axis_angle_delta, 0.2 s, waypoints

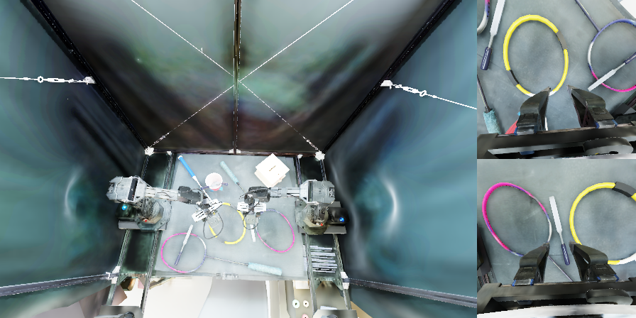R -15 -110 83, -37 -8 -93, 5 99 -10, 40. L -28 123 104, -23 -17 -96, -60 80 0, 33. Camera -234 -14 1242, 45 -1 -89, 2 -100 2

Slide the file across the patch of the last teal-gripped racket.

right position: 3.2 0.7 -1.5; rotation: 0.33 0.71 0.62 13.6; gripper: 3.8
left position: 0.0 0.0 0.0; rotation: -0.47 0.61 0.64 0.2; gripper: 3.2
